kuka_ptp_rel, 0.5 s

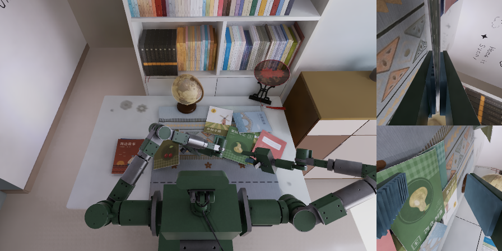R joints 39 28 -58 -132 49 6 -48, 335 -276 106, 46 71 -53, 29 45 85, 57. L joints -21 121 37 -73 90 -113 -72, 445 117 96, 50 79 -35, -3 42 91, 3. Camera -191 36 1191, 56 1 -83, 0 -100 -1

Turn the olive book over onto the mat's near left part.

R: GRIP(54.6)
L: PTP_REL {A1 8.85, A2 -0.30, A3 -1.39, A4 4.52, A5 7.99, A6 -3.83, A7 0.38}
L: GRIP(43.3)
